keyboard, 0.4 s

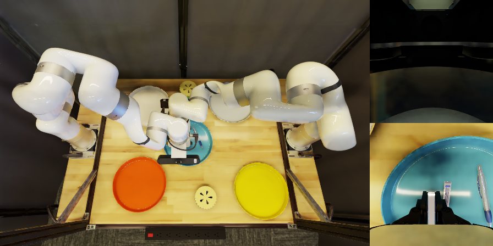R -22 975 335, 0 100 -9, 100 0 1, 10. L -22 975 267, 0 100 3, 100 0 0, 19. Camera 1015, 0 93 37, 100 0 0

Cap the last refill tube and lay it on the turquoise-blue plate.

R> s1 x6 L> a7 r7 s11
